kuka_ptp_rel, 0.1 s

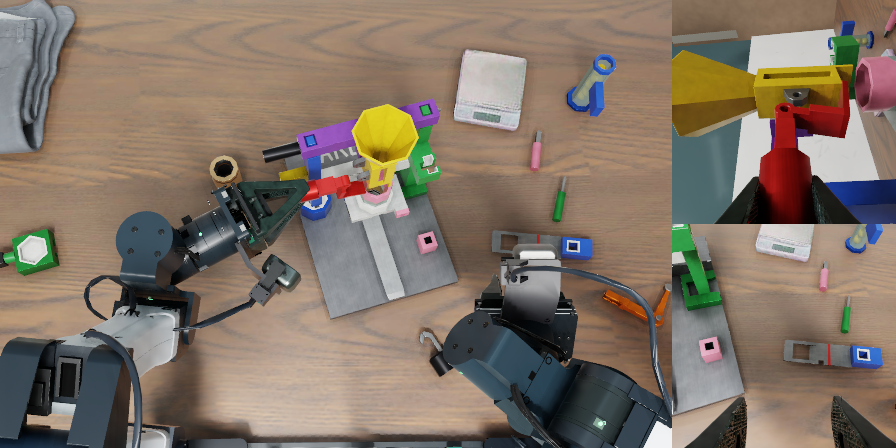R joints 56 45 37 -51 45 41, 201 -168 190, 79 -11 -60, -4 -99 13, 40. L joints -7 87 19 71 55 92, 308 80 213, 48 -88 3, 8 1 -100, 22. Camera 22 38 925, 33 0 -95, 0 -100 0

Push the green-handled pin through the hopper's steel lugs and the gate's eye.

R: PTP_REL {A1 -3.80, A2 0.76, A3 -0.84, A4 3.00, A5 -2.24, A6 -1.73}
R: GRIP(40.4)
L: PTP_REL {A1 -0.04, A2 -0.15, A3 -0.07, A4 0.00, A5 -0.19, A6 -0.04}
L: GRIP(0.0)
